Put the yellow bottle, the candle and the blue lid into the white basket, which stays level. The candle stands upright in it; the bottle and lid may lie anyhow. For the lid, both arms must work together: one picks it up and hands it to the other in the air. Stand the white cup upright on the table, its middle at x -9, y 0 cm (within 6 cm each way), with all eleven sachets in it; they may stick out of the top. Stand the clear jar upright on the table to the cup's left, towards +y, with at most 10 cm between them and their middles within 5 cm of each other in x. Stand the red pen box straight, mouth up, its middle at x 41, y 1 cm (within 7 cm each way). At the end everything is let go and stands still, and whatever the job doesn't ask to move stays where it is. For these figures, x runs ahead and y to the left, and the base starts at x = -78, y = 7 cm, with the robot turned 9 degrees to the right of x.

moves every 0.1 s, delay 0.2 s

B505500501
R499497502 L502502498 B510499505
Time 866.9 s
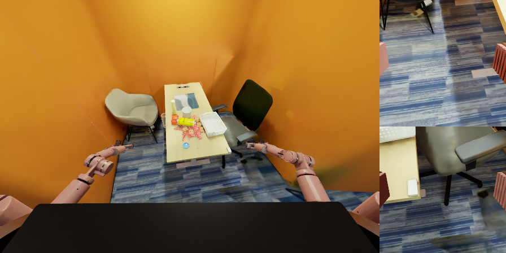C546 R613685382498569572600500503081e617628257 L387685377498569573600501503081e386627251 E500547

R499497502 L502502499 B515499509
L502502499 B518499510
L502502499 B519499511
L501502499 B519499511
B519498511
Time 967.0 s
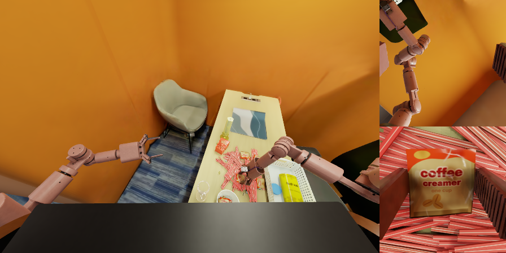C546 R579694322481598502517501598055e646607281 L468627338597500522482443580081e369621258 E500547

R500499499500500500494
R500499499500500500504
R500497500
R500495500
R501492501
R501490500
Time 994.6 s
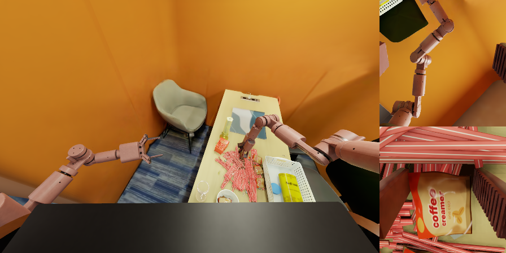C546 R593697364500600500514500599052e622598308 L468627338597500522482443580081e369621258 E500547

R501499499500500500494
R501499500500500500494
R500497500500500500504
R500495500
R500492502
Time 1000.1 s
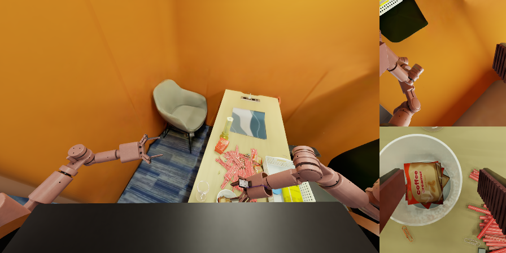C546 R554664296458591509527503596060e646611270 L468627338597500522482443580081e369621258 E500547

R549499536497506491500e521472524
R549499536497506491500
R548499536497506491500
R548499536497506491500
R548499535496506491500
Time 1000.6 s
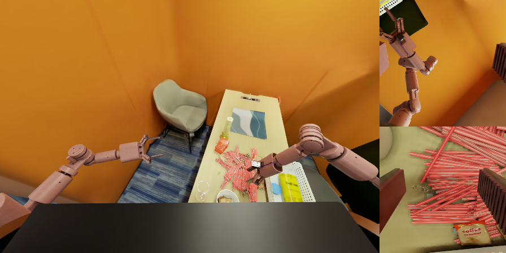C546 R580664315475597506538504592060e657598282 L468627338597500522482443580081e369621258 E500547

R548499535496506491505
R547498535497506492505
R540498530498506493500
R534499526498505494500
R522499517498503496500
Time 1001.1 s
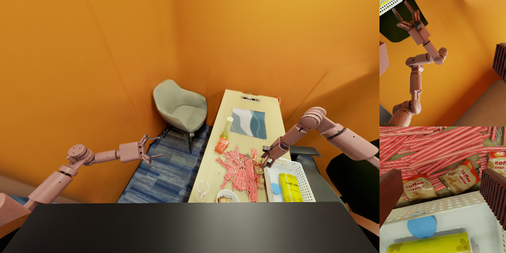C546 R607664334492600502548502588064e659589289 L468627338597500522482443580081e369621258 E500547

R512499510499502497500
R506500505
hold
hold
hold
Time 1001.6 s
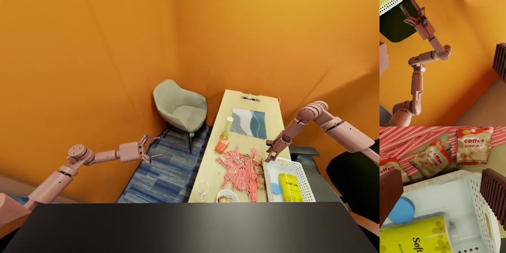C546 R616663341499600500552501585064e658588293 L468627338597500522482443580081e369621258 E500547

R500505504
R500510507
R501522514500499500500
R502533522501498500500
R501535523
R501534522500499500500
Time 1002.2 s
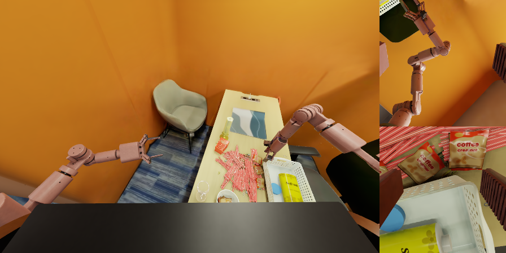C546 R617671346499600500551500586064e655590294 L468627338597500522482443580081e369621258 E500547

R499524515
R499514508
R500506505
hold
hold
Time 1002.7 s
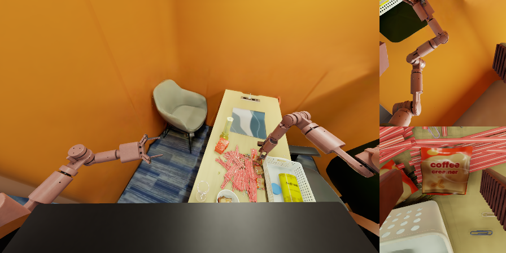C546 R617684355499600501549500587064e647596297 L468627338597500522482443580081e369621258 E500547

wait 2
R501505500499500497500
R502510499498501494500
R503518499497501493500
R505525500496501492500
R503520500497501495500
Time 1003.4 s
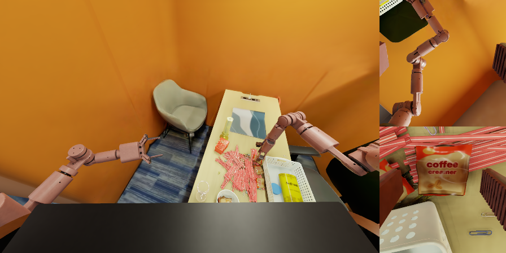C546 R618688355506600499550498587064e643597299 L468627338597500522482443580081e369621258 E500547

R501513499
R501506499500500500490
R500501500500500500490
R500501500500500500486
R500500500500500500492
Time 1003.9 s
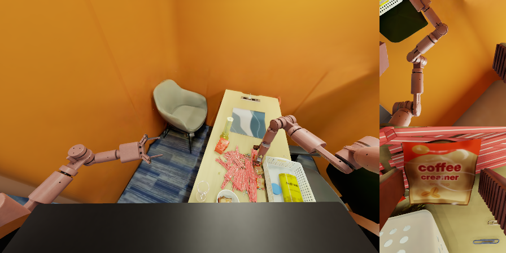C546 R620695355512599495551498586059e636599301 L468627338597500522482443580081e369621258 E500547

R500500500500500500493
R500500500500500500494
R500499500500500500494
R500498500500500500504
R500497500
R500495501
R498492500
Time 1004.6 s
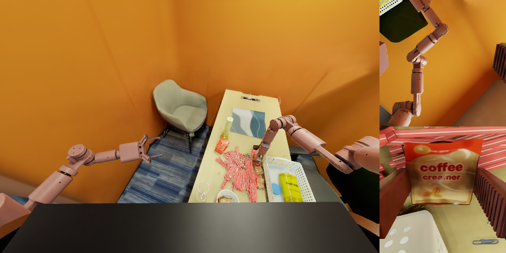C546 R620695355512599496550498586053e636599301 L468627338597500522482443580081e369621258 E500547

R496489501
R492482503
R488475504
R491480503
R495487503
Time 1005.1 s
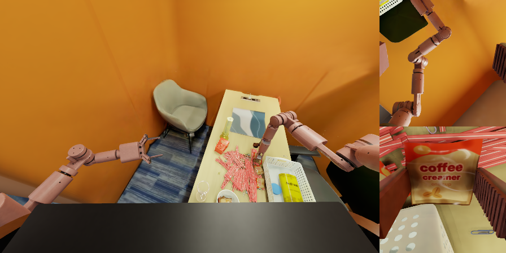C546 R617688355512599495550498586053e637597302 L468627338597500522482443580081e369621258 E500547

R498494501
hold
hold
hold
R500493500500500500507
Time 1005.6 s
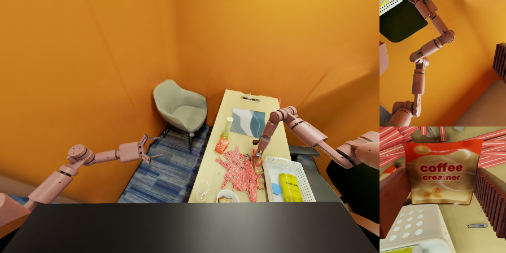C546 R615683356512599496550498586053e637595304 L468627338597500522482443580081e369621258 E500547

R499487500
R495474496
R491462491500499500500
R481466480500496500500
R471472470500495500500
R464485462500495500500
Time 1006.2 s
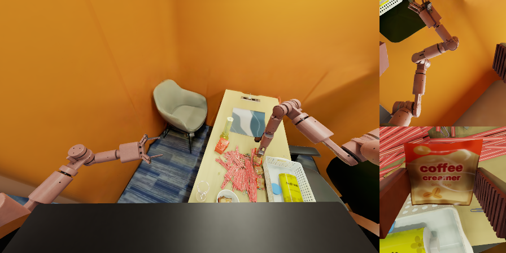C546 R611670352512599495549499587053e639593305 L468627338597500522482443580081e369621258 E500547

R459496458500494500500
R457500456500493500500
R457501456500494500500
R457502456499494500500
R456501456499493500500
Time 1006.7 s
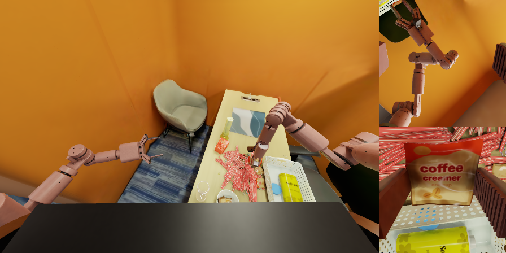C546 R590664330512599496541498591053e633598303 L468627338597500522482443580081e369621258 E500547

R456501456500493501500
R456501456500494501500
R457500455499494500500
R456500455499493500500
R460503460499494501500
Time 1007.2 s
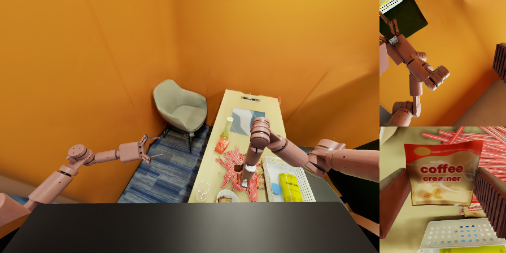C546 R568665305513599496530499595053e614607299 L468627338597500522482443580081e369621258 E500547

R464506463499495501500
R476518475500497500500
R486528486500498500500
R495531493
R499532497
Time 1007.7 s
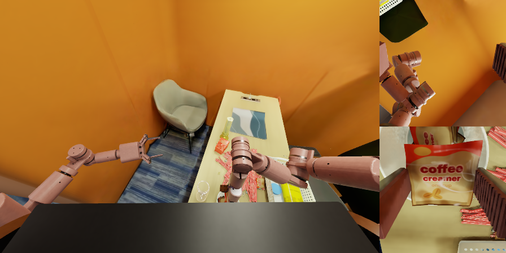C546 R550670288513599497522500597053e598612292 L468627338597500522482443580081e369621258 E500547

R502525499
R502517499
R501508500500500500514
R501502500500500500510
R500500500500500500506
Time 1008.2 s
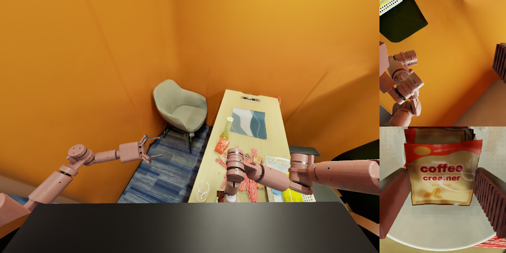C546 R549683286514599497522500598055e600615288 L468627338597500522482443580081e369621258 E500547

hold
hold
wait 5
R500494500
R500487500
R500473501
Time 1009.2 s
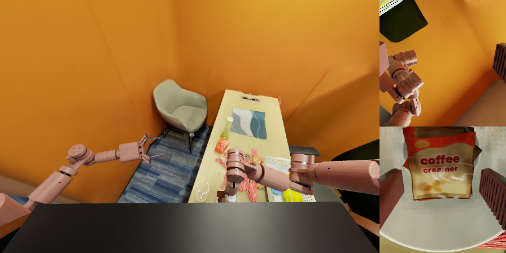C546 R550683286514599497522500598063e600615288 L468627338597500522482443580081e369621258 E500547

R501460501
R509466511500501499500
R518474520499503499500
R531487531499506498500
R540499540499507496500
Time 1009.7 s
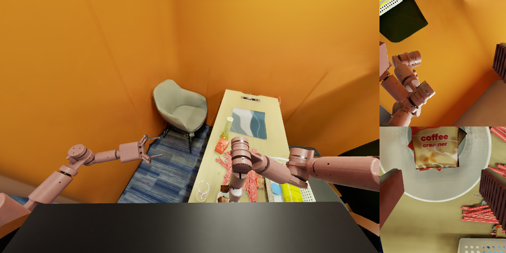C546 R553668289515599495523501597063e599612293 L468627338597500522482443580081e369621258 E500547

R545502543499507496500
R545502544499508496500e539481519
R546502543499508495500e536479517
R547501544499508495500
R546502544499508496500
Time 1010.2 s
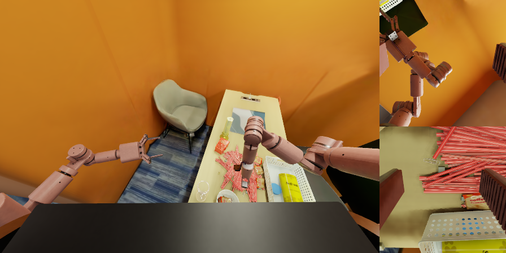C546 R575666311521597491535502594063e616604303 L468627338597500522482443580081e369621258 E500547

R546502543499508496500
R541501538499507496500
R535501533499506497500
R523500522499505498500
R513500512500503499500
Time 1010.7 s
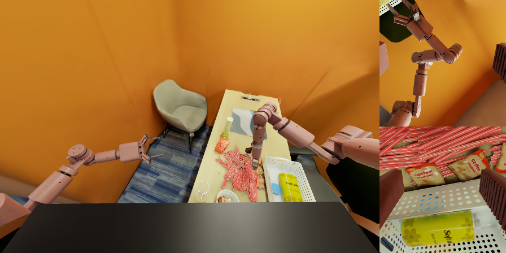C546 R598667333526595485547501588063e627595308 L468627338597500522482443580081e369621258 E500547

R506500506
R502500501
hold
hold
R504505504
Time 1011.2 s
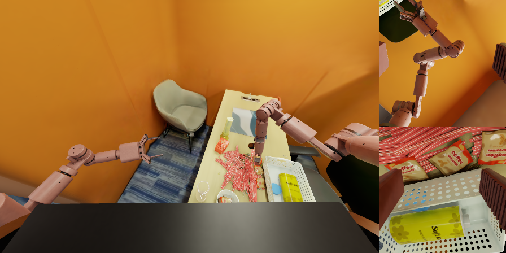C546 R603667338527595484550500586063e629593310 L468627338597500522482443580081e369621258 E500547

R508509508
R518518517500499499500
R526526525500498499500
R527528526499498500500
R527529526
R519520517
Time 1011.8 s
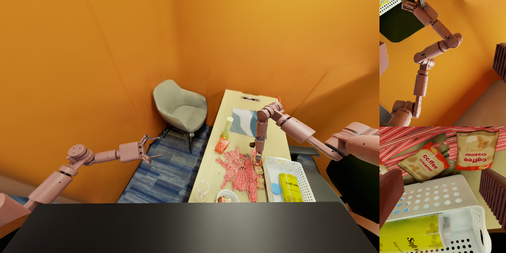C546 R612677347527595485548500588063e629593310 L468627338597500522482443580081e369621258 E500547

R511511509500500500500
R504505505
hold
hold
hold
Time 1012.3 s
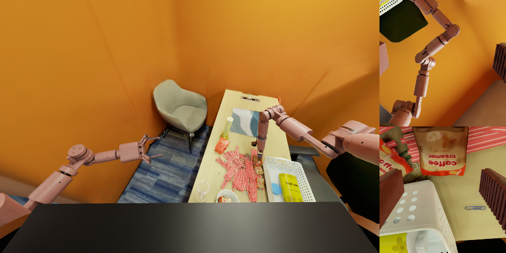C546 R620685354528595485547500588063e627592311 L468627338597500522482443580081e369621257 E500547

hold
R500505500502499503500
R500510500503499505500
R503521499505499508500
R503530499507499512500
R507524496504500507500
R506515497
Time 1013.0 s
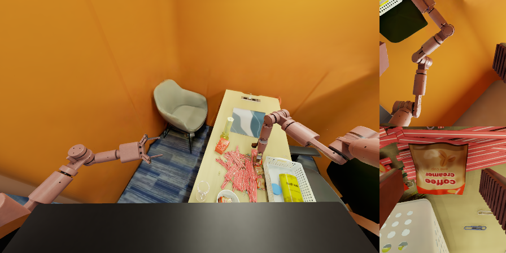C546 R619691355517598492546499589063e633595307 L468627338597500522482443580081e369621258 E500547

R502507499500500501489
R500502499500500501489
R500500500500500500485
R500500500500500499490
R501501500500500500492
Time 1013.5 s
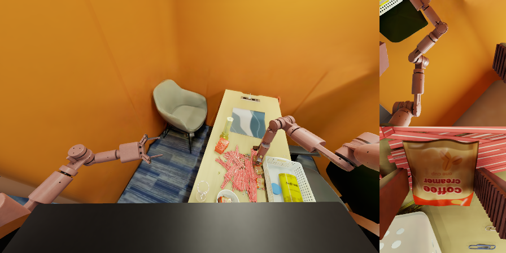C546 R620696355512599495545499589054e637597303 L468627338597500522482443580081e369621258 E500547

R500500499500500500493
R500499499500500500493
R500499500
R501497500
R501495500
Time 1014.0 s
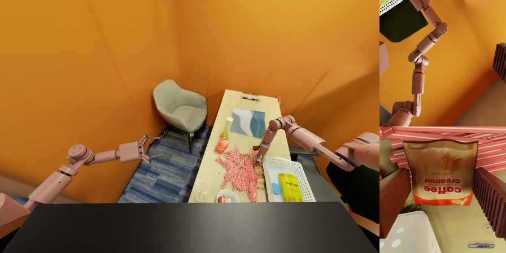C546 R620696355512599495545499589052e637597303 L468627338597500522482443580081e369621258 E500547

R498492501
R496490501
R492482502
R489475503
R491481504
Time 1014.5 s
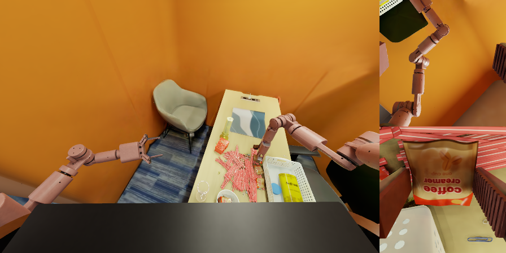C546 R619692355512599495545499589052e638596303 L468627338597500522482443580081e369621258 E500547

R494488503
R497494501
hold
hold
hold
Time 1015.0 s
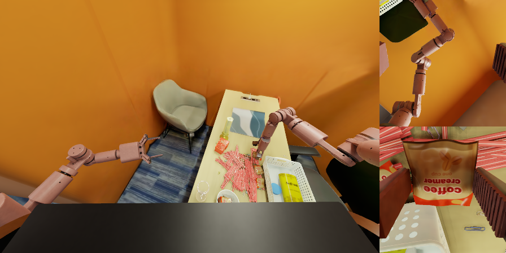C546 R615685356512599495545499589052e638593305 L468627338597500522482443580081e369621258 E500547

R500493500500500500507
R500486500
R497473497
R493461493
R482463483500498500500
R472468472500496499500
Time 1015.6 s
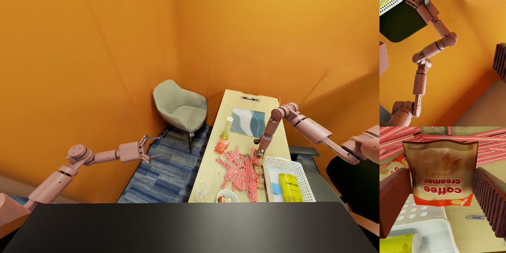C546 R614676354512599494545500589052e639591306 L468627338597500522482443580081e369621258 E500547

R464482464500495500500
R458494459500495500500
R457500456500495500500
R456501457500494501500
R456501456499494500500
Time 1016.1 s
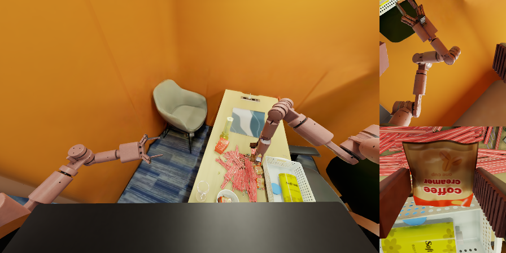C546 R596664336513599495540499592052e637593306 L468627338597500522482443580081e369621258 E500547

R456501456500495500500
R455501456500495501500e461523492
R455501455499494501500e457521490
R454501455499494501500
R455501455500495500500
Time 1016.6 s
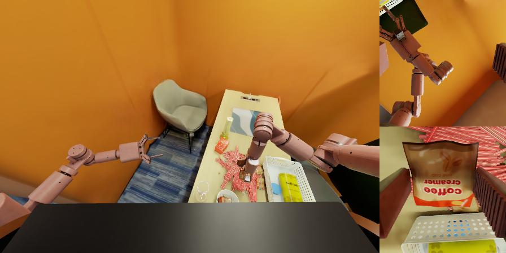C546 R573665312514599496531500595052e620603303 L468627338597500522482443580081e369621258 E500547

R458503458500495500500
R461504461499495501500
R474516473499497501500
R485528484
R495532492
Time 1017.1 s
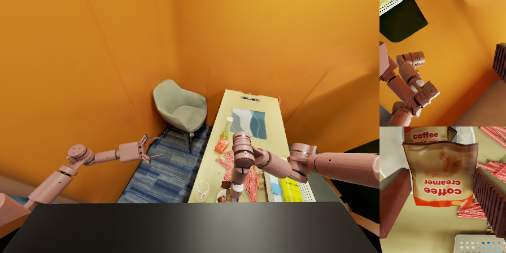C546 R551667290514599496523501597052e599610296 L468627338597500522482443580081e369621258 E500547

R499532498e507504494
R502525499
R502517499
R501508500500499499514
R501502500500499499510
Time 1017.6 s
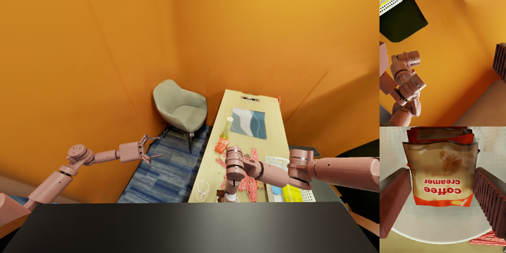C546 R549682286513599496523501597052e600613291 L468627338597500522482443580081e369621258 E500547

R500500500500500500506
hold
hold
hold
hold
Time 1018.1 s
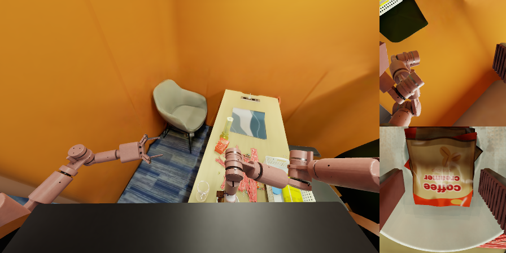C546 R549683286514599496522501598062e600613291 L468627338597500522482443580081e369621258 E500547

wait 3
R499493500
R499486500
R501472501
R503459502
R514467510500497498500
R526478517500495496500
R541491526501494493500
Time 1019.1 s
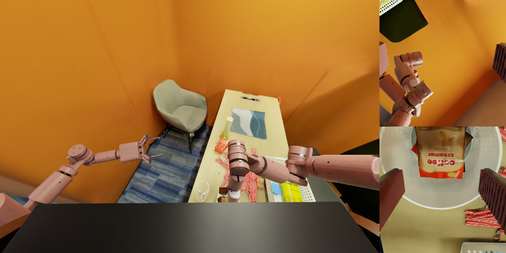C546 R551670287515599496521501598062e599611295 L468627338597500522482443580081e369621258 E500547

R551501532501492491500
R556504533500491491506
R557504534500491491506
R558503534500492490507e538477515
R557503534500492490500e536477512
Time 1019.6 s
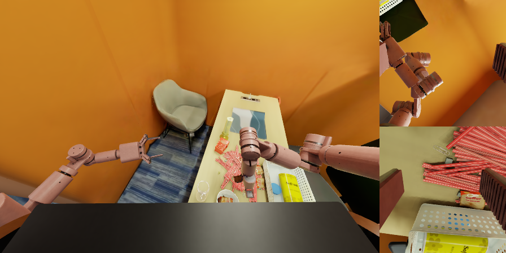C546 R576667302529596499505499600064e612603304 L468627338597500522482443580081e369621258 E500547

R552502531500493491505
R546502526500494492500
R531502518501496495500
R518501510500498497500
R509500505
